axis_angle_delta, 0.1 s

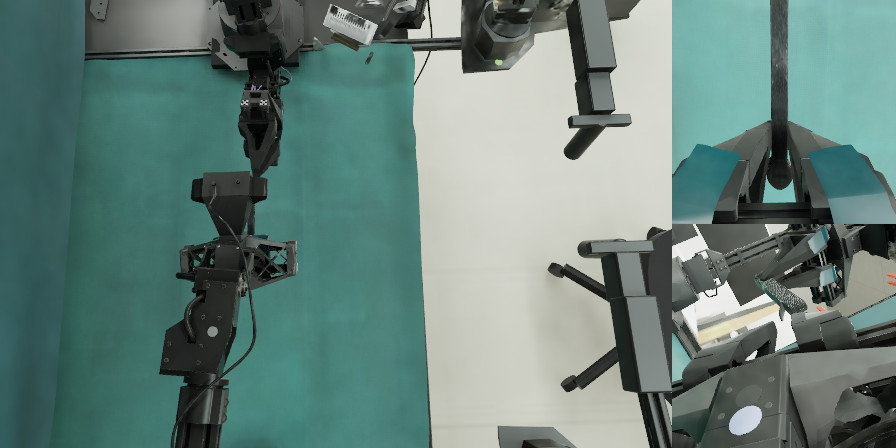R -36 -92 211, 0 94 33, 0 -33 94, 14. L -30 50 245, 1 -33 -94, -100 -1 0, 7. Camera -158 181 984, 0 -22 -98, -100 3 -1

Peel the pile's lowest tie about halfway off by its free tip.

right position: 0.2 1.2 -0.1; rotation: 0.44 0.27 -0.86 0.1; gripper: 1.3
left gripper: 0.0
